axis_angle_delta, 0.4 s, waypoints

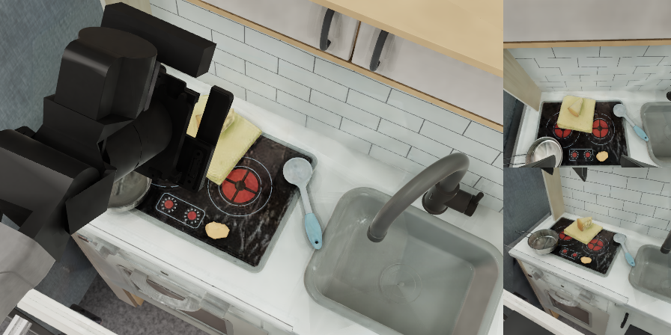R 332 3 247, 74 0 -67, -1 -100 -1, 74. Camera 92 -207 856, 37 19 -91, 45 -89 0

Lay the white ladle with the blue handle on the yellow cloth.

position: 1.1 -2.2 -3.4; rotation: -0.26 0.04 0.96 8.1
